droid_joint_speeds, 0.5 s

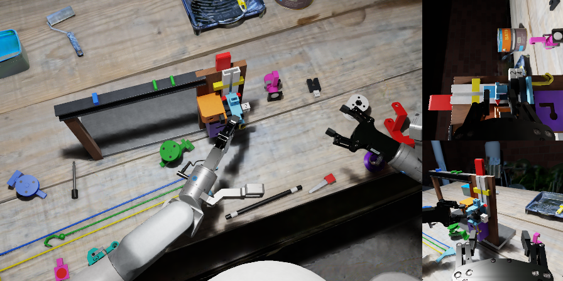R joints 58 108 -96 -108 92 -35 39, 391 -363 265, 79 61 1, 61 -79 -6, 65. L joints -44 23 76 -99 43 23 -2, 484 -144 210, 69 -73 0, 1 0 -100, 27. Camera 119 34 1067, 37 -12 -92, -31 -95 0

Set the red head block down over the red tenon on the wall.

[-0.07, 0.17, 0.12, -0.01, -0.02, 0.43, -0.09, 0.01, 0.02, 0.05, 0.00, -0.06, 0.01, 0.01, 0.00, 0.61]
